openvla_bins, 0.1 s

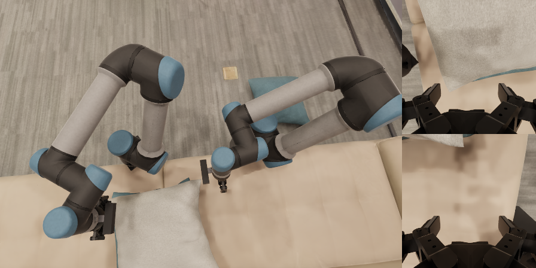R 87 192 940, 6 40 92, -13 -91 40, 85. L -351 312 799, 0 31 95, 4 95 -31, 85. Camera 1534, 0 -30 -95

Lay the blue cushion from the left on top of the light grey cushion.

128 126 129 128 128 128 255 129 126 128 128 127 129 255
